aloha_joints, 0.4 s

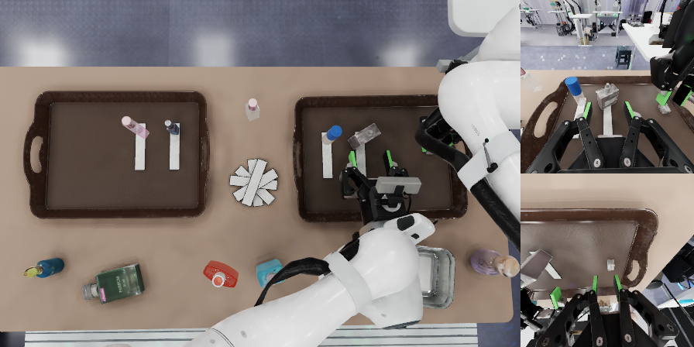R joints 6 35 -5 -80 2 92 1, 610 -389 62, -34 1 -94, -2 -100 -1, 38. L joints -50 53 -13 -70 91 124 -112, 584 -242 65, 91 2 -42, 2 -100 0, 71. Camera 465 13 854, 10 -3 -99, 0 -100 3
[-0.865, 0.918, -0.233, -1.216, 1.594, 2.170, -1.961, 0.80, 0.098, 0.614, -0.086, -1.389, 0.042, 1.610, 0.022, 0.43]

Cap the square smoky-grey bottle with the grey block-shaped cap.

[-0.864, 0.917, -0.234, -1.217, 1.594, 2.170, -1.961, 0.79, 0.091, 0.616, -0.091, -1.401, 0.022, 1.623, -0.011, 0.43]
